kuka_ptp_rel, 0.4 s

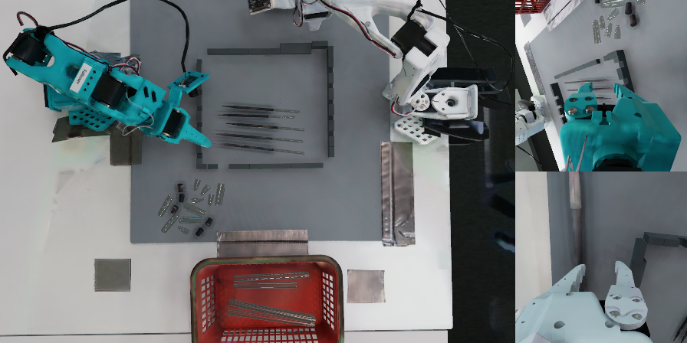R joints 43 10 8 71 142, 128 -69 38, 1 0 -100, -99 -16 -1, 28. L joints 32 -91 83 58 7, -67 84 61, -28 -57 -77, 23 74 -63, 25. Camera -117 -19 865, 1 2 -100, 5 -100 -2

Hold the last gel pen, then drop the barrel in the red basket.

R: PTP_REL {A1 1.25, A2 2.82, A3 -3.05, A4 0.76, A5 1.61}
R: GRIP(28.6)
L: GRIP(25.5)
